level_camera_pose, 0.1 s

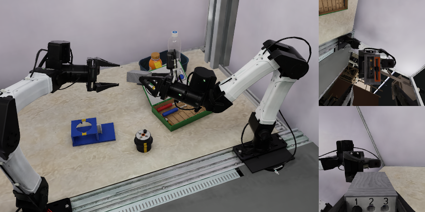R -48 608 866, -91 -19 37, 27 42 87, 58. L -146 597 868, 96 18 20, 8 -90 42, 57. Camera 909, 0 64 77, 100 1 0
R488652466409481537527542587058 L464649467596518520508410542057

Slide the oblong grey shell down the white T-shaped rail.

R488652466409481537527542587017 L465650467596518519508410542056
